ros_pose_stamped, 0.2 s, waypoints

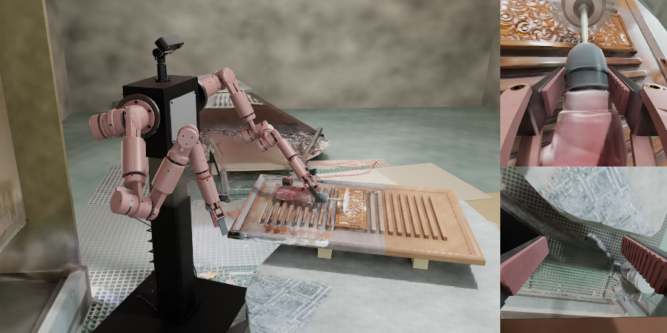R 387 -441 1043, 30 2 -95, 61 -77 18, 81. L 592 112 957, 67 -31 -67, -10 -94 33, 45. Camera 924 -1683 1754, -31 88 -34, 94 34 0
right_pose: {position: {x: 0.3866, y: -0.4414, z: 1.0426}, orientation: {x: 0.929, y: 0.337, z: 0.144, w: 0.043}}
right_gripper: {position: 0.0814}
left_pose: {position: {x: 0.5916, y: 0.1119, z: 0.9567}, orientation: {x: 0.914, y: 0.013, z: 0.365, w: 0.174}}
left_gripper: {position: 0.0447}

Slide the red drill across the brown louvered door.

right_pose: {position: {x: 0.3867, y: -0.4410, z: 1.0428}, orientation: {x: 0.930, y: 0.337, z: 0.144, w: 0.043}}
left_pose: {position: {x: 0.5926, y: 0.0995, z: 0.9573}, orientation: {x: 0.914, y: 0.012, z: 0.357, w: 0.192}}
left_gripper: {position: 0.0000}
